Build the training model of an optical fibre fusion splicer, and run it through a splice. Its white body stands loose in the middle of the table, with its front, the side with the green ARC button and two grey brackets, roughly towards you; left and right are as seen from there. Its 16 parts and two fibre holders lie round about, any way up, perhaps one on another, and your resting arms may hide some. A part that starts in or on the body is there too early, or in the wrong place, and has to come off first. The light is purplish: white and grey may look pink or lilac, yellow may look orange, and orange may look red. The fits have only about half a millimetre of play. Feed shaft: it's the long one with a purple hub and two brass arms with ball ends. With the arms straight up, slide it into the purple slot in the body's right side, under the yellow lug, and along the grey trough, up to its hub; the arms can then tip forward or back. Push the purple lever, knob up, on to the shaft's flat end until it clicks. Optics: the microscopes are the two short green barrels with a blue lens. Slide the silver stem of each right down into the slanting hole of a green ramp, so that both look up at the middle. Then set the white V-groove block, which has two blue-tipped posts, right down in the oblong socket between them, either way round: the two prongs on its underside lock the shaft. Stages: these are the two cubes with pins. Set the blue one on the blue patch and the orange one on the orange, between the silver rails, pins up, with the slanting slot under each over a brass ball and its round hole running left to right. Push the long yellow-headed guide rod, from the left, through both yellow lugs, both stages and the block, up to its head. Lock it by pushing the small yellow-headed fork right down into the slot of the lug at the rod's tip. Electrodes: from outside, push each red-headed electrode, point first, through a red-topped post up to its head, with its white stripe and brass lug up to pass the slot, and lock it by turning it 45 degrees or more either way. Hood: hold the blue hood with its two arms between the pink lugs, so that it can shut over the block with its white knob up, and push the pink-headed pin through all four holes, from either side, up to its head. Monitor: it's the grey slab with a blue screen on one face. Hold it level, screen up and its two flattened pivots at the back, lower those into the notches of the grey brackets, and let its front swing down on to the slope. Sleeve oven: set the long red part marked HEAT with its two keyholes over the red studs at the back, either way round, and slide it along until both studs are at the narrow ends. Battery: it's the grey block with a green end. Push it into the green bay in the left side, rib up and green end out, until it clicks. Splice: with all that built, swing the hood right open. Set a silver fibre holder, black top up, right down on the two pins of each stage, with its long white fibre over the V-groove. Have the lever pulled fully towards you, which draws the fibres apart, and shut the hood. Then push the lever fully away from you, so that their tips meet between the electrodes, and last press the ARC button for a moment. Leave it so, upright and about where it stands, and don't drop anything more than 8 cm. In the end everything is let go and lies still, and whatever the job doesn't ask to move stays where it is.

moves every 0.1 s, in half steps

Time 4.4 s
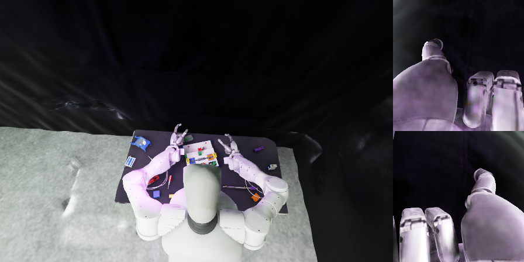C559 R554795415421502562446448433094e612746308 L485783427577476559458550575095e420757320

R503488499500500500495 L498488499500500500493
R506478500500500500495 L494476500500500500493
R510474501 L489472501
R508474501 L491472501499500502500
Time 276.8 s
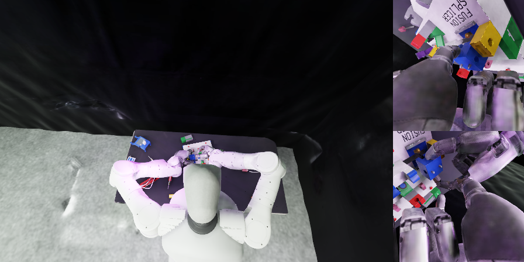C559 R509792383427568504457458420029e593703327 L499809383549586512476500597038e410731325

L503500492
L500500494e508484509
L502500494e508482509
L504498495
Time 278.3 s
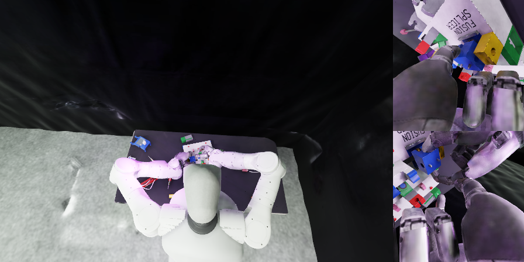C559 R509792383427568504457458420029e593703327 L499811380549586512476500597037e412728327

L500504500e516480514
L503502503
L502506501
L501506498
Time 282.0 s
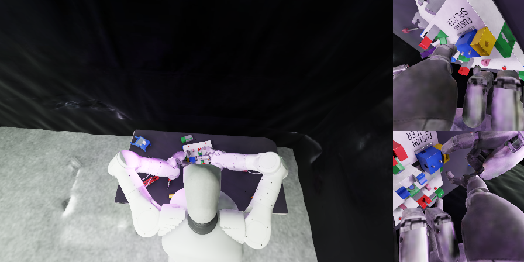C559 R513793380428569504456459420051e595702325 L495806379549586512476499597049e417713331

R523504487501502496500
R523506487499502496500
R523506487499504496500
R519504487
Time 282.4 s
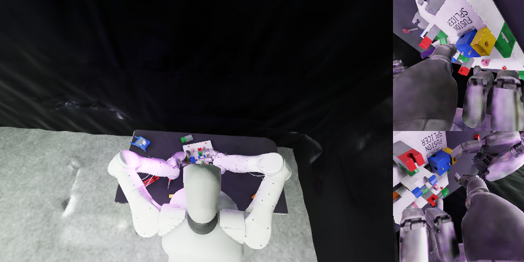C559 R517794377430571506453460421051e597700324 L495806379549586512476499597049e417713331

R519504487501502496500
R523506487e502484494
R524506485499502496500e502484494
R522504486
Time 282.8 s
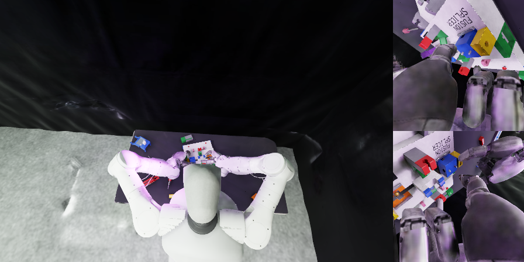C559 R522795374432573506451462422051e598698322 L495806379549586512476499597049e417713331

R523504487499502496500
R522504486499502496500
R522506484501502496500
R521506488501502496500
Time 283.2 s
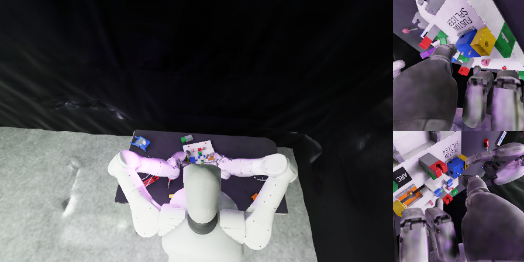C559 R527796371434575508449463422051e600697321 L495806379549586512476499597049e417713331

R521504488499502496500
R522504486
R522506486501502496500
R522506486501502496500
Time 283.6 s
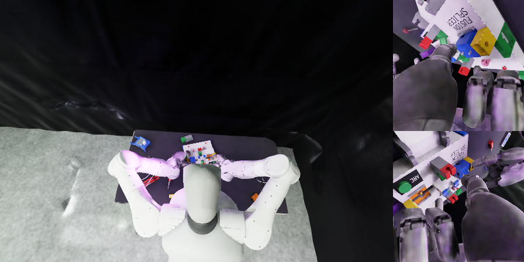C559 R531797368437577509447465423051e602696319 L495806379549586512476499597049e417713331

R524504485499502496500
R524504485499502496500
R522506486501502496500
R519504487501502496500
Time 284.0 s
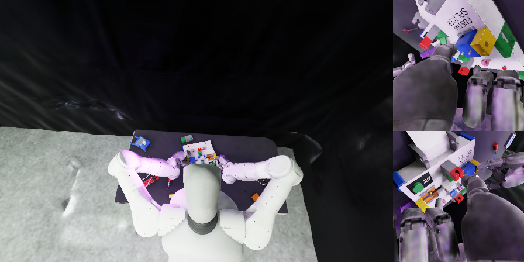C559 R536799365439579510445467424051e604694317 L495806379549586512476499597049e417713331

R519504487499502496500
R522506486
R524506485501502496500
R523504487501504496500
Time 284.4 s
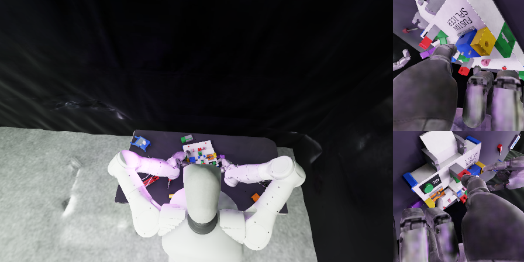C559 R540800362441580510443468424051e605694316 L495806379549586512476499597049e417713331

R522504486499504496500
R522506484
R522506484499502496500
R519504487
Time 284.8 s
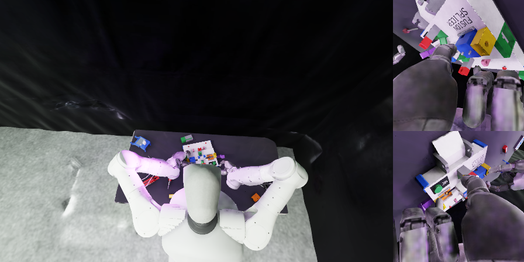C559 R545801359444582511440470426051e607693315 L495806379549586512476499597049e417713331

R519504487501502496500
R522504486
R522504486499502496500
R522504486
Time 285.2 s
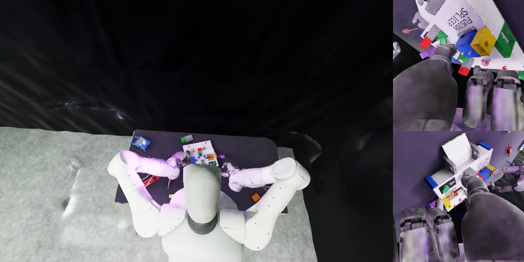C559 R550802356447584512438472426051e608692313 L495806379549586512476499597049e417713331

R522506486501502496500
R522506486
R522506484499502496500
R519504487
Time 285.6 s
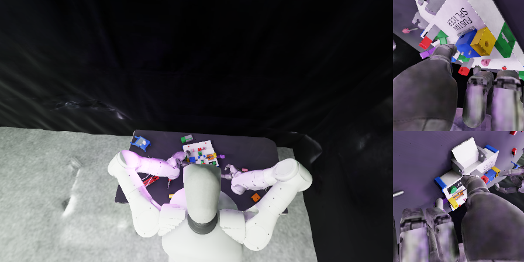C559 R555803353449585513436474427051e609691312 L495806379549586512476499597049e417713331

R519504487499502496500
R522504486
R522504486501502496500
R522504486
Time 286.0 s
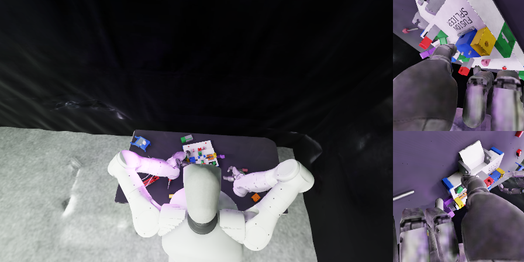C559 R559804350452586514435475428051e610690310 L495806379549586512476499597049e417713331

R522506484499502496500
R522506484
R522506484499502496500
R519504487
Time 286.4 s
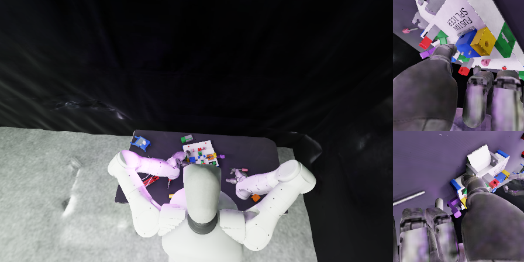C559 R564805347454588515433477429051e611690309 L495806379549586512476499597049e417713331

R519504487501502496500e515504488
R520504486e515506488
R522506484499502496500
R522506486
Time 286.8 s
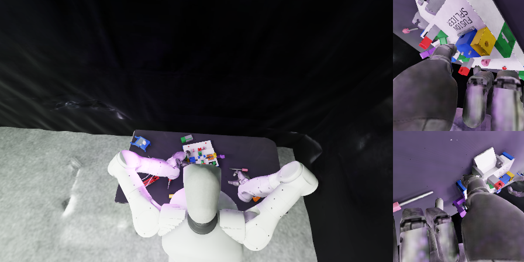C559 R569807343458589516432480430051e613690307 L495806379549586512476499597049e417713331

R522506486499502496500
R522504486
R522504484501502496500e515504486
R519504487e515506486
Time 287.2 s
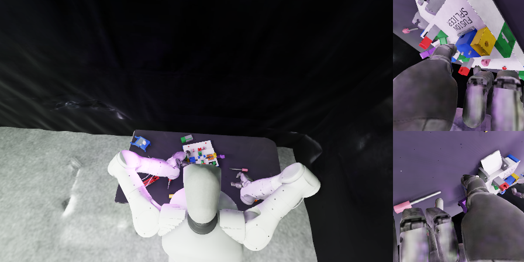C559 R574808340460590516430482431051e614690306 L495806379549586512476499597049e417713331

R519506487499502497500
R520506486499502496500
R522506486
R522506484501502496500
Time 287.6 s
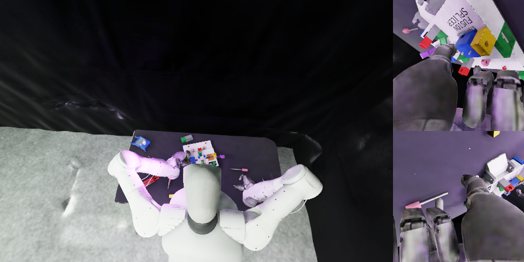C559 R579809337463591517429484432051e616691304 L495806379549586512476499597049e417713331

R522504486501502496500
R522506484499504497500
R522506486499502496500
R519504487
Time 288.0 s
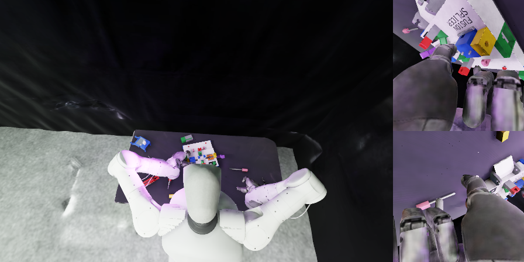C559 R583810334466592517427486433051e619692300 L495806379549586512476499597049e417713331

R519504487501502498500
R520504486501502496500
R522506484499504496500
R522506486499504496500
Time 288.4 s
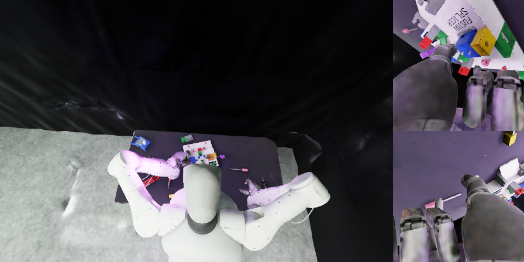C559 R588811331468593518426488434051e622693297 L495806379549586512476499597049e417713331

R522506486
R524506485501502496500
R522504486
R519504487499502497500
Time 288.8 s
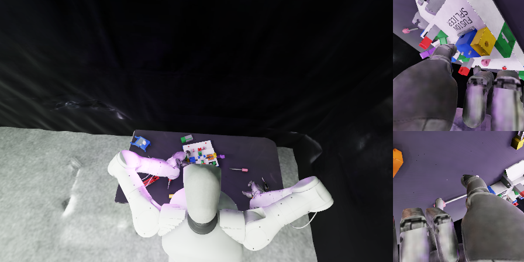C559 R593812328472594518425490435051e625694292 L495806379549586512476499597049e417713331

R518504489499502496500
R522504486
R522506484501504496500
R522506486
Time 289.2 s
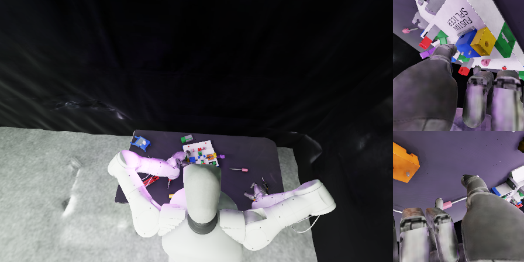C559 R598814325475595519423492436051e627694289 L495806379549586512476499597049e417713331

R522506486499502496500
R522504486
R522506486501502496500
R518504489
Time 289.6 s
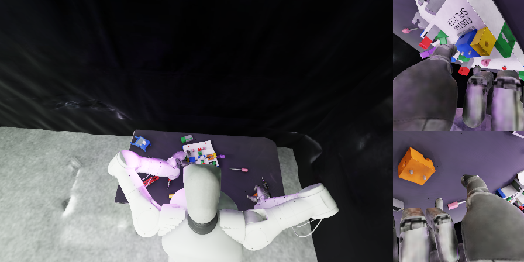C559 R602815322477595520423495437051e628695286 L495806379549586512476499597049e417713331

R518504489499504497500
R516504491
R515504488501502496500
R513504492
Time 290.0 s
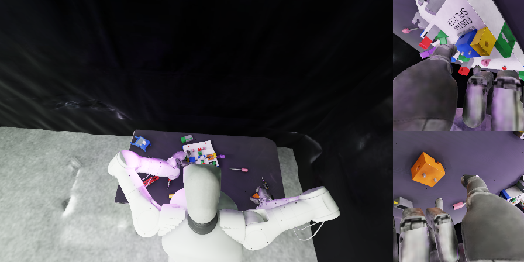C559 R606816319480596520421497438051e629696283 L495806379549586512476499597049e417713331

R513504492
R511502493499502497500
R508502494
R508502494
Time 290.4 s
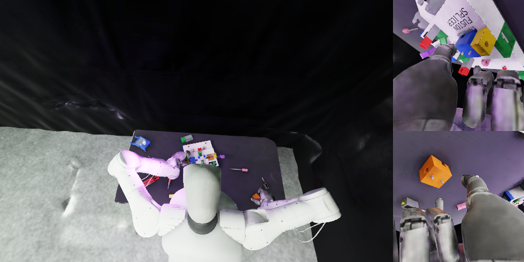C559 R608816318482596520421497439051e630696282 L495806379549586512476499597049e417713331

R508502494
R506502496
R506502496501500498500
R506502496
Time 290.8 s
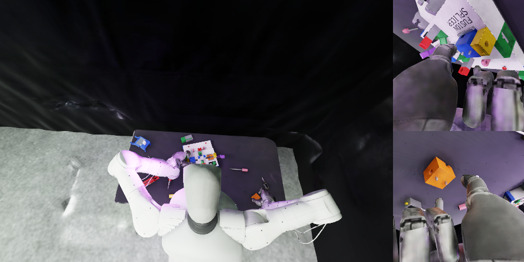C559 R610816317482596520421498439051e630696281 L495806379549586512476499597049e417713331

R506502496
R505500498501502498500
R505500498
R506502496
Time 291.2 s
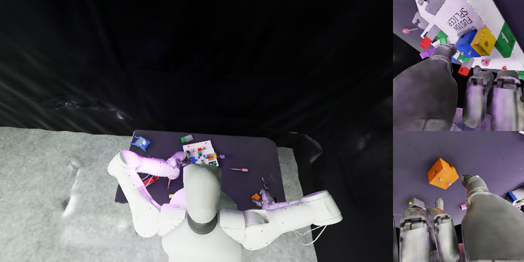C559 R611817316483597520420499440051e631696280 L495806379549586512476499597049e417713331

R506502496
R505502498
R505502498
R506502496501502498500
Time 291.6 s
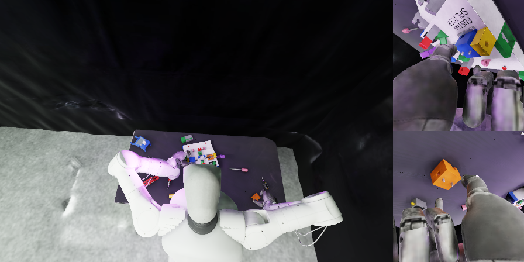C559 R612817315483596520420499440051e631697279 L495806379549586512476499597049e417713331

R505500498
hold
hold
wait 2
R499512502
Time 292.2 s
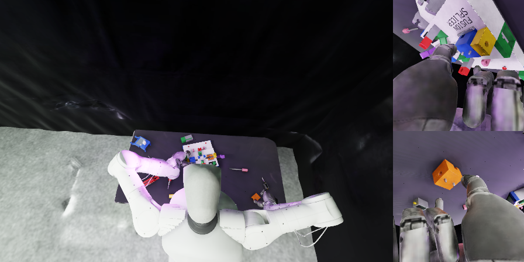C559 R613818315484597521420500440051e631698278 L495806379549586512476499597049e417713331

R498524506
R497528503
R497528503
R497528501e502524513
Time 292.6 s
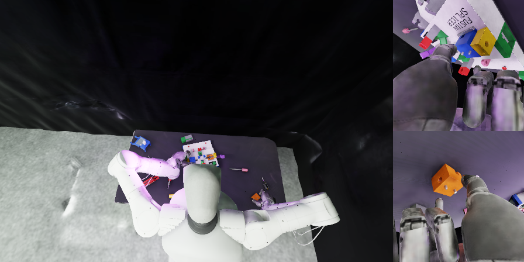C559 R612823317484596521420500440051e633703280 L495806379549586512476499597049e417713331

R497524501e502522511
R497522501
R497518501
R498516499
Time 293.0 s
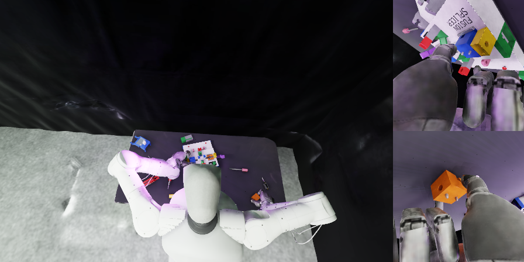C559 R612827318483596521420499440051e633707281 L495806379549586512476499597049e417713331

R498508499499500497480
R499502497499500497480
R500500500501500498494
hold
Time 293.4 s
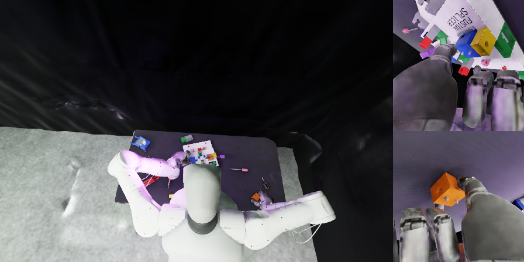C559 R612828318483597520420499440038e633707282 L495806379549586512476499597049e417713331

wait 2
R500488500
R500476500
R499474502
R499474502
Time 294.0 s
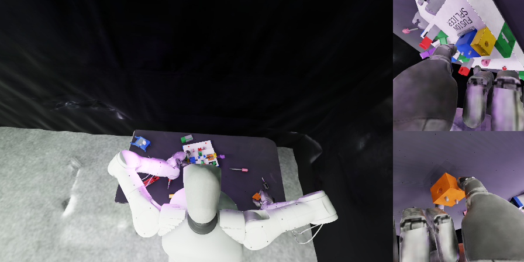C559 R611824317484597520420499440038e632704281 L495806379549586512476499597049e417713331

R499472502
R501472503
R501484504
R499496502
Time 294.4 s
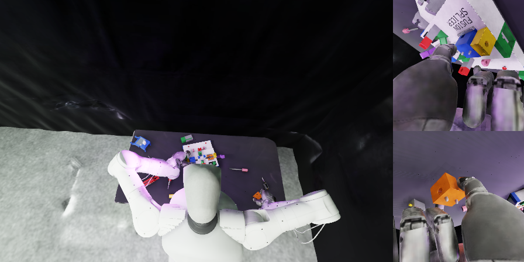C559 R612819318484597520420500440038e631699281 L495806379549586512476499597049e417713331

hold
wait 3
R505498510501496498500e499498504
R517496537500488494500e492490518
R526490572501474485500e481480536
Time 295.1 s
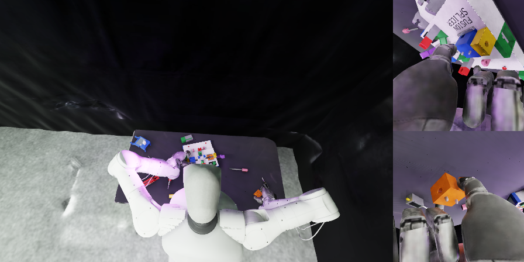C559 R613819321485597520423501437038e630698283 L495806379549586512476499597049e417713331

R528482605500462481500e471474554
R517472637499456478500e460470567
R491464662498450480500e448472577
R453458676497448484500e436476584
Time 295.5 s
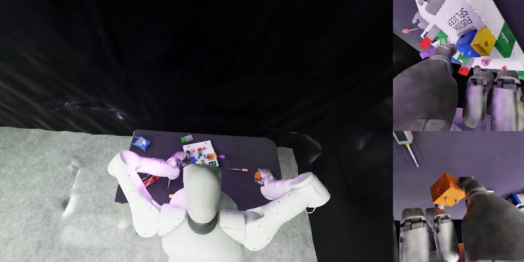C559 R614812356495599516453511413038e620692299 L495806379549586512476499597049e417713331

R408450682496446488500e426482587
R361450672493446496500e418490584
R321452648492448504500e412500580
R292454615490450509500e410506571
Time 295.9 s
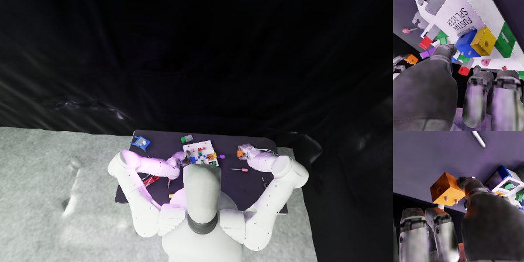C559 R582800391490599509491508401038e603690316 L495806379549586512476499597049e417713331

R281458580489454513500e414512560
R287460550488460517500e421516547
R316466520488468517500e433516534
R360472503489478515500e450512523
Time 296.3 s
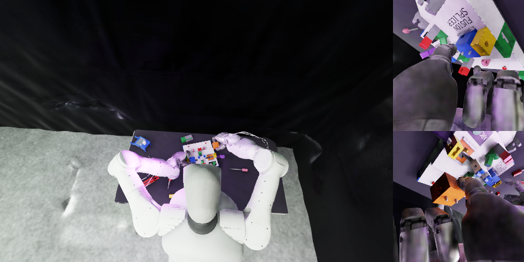C559 R539792400478597496517500402038e587693325 L495806379549586512476499597049e417713331

R417484497493486508500e470508513
R471496499497494503500e490504505
R496500501
hold
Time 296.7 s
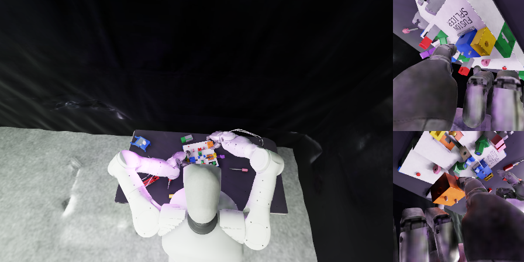C559 R532790400475597493522498402038e584694327 L495806379549586512476499597049e417713331

hold
hold
R501512498
R501524498
R500528500
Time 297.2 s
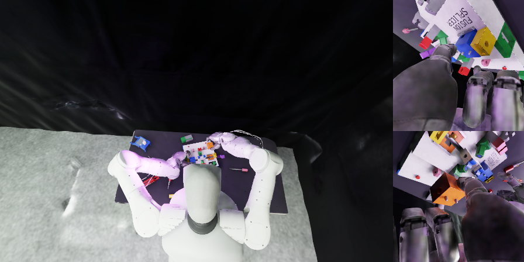C559 R532794399475597492522498402038e584696328 L495806379549586512476499597049e417713331

R499528502
R500528500
R500528500
R500528500
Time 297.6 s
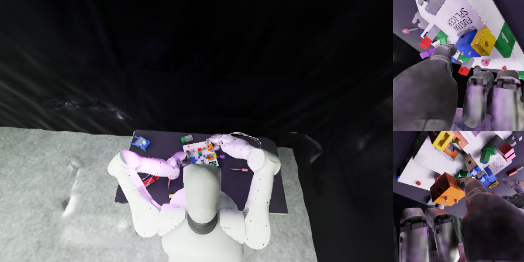C559 R532799400475597492522498402038e583699329 L495806379549586512476499597049e417713331

R500524500
R501522496
R502524494
R503526492
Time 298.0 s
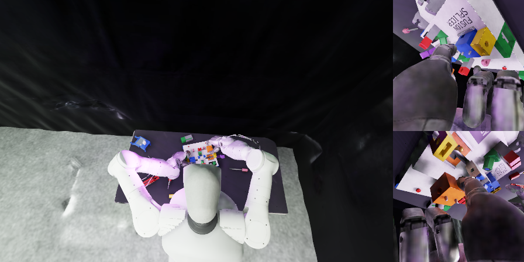C559 R532805398475597492522498402038e582703330 L495806379549586512476499597049e417713331

R503524492
R503522492
R500520494
R499516496
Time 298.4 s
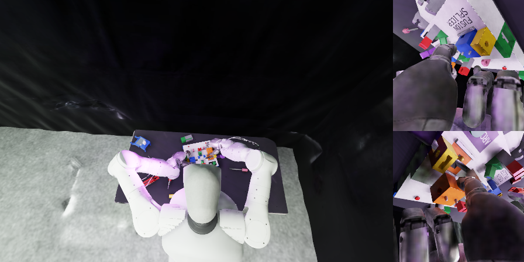C559 R533809397475597492522497402038e582705331 L495806379549586512476499597049e417713331

R503510492
R504504489
R504502489
R506502489
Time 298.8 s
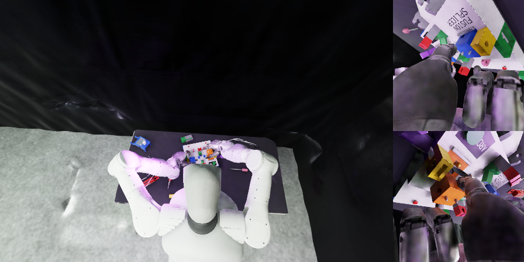C559 R533811395475597492522497402038e583705330 L495806379549586512476499597049e417713331

R505502491
R503500492
R502500494
R504500495
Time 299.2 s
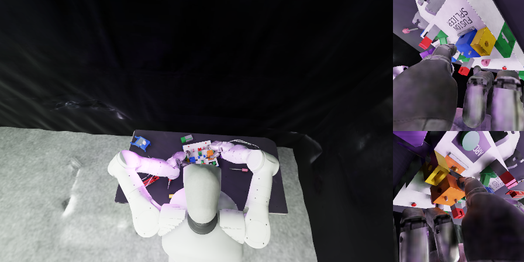C559 R534811392475597492522497402038e584705330 L495806379549586512476499597049e417713331

R502500494
R502500494
R504500495
R504500495
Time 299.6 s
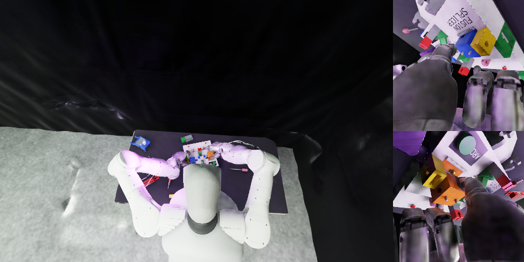C559 R534811391475597492522497402038e584704330 L495806379549586512476499597049e417713331

R502500494
R502498494
R502498494
R504500495
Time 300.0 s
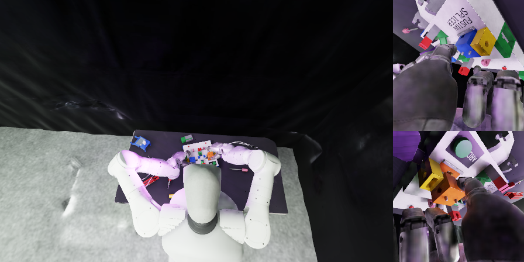C559 R534811389475597492522497402038e585703329 L495806379549586512476499597049e417713331

R504500495
R502500494
hold
hold
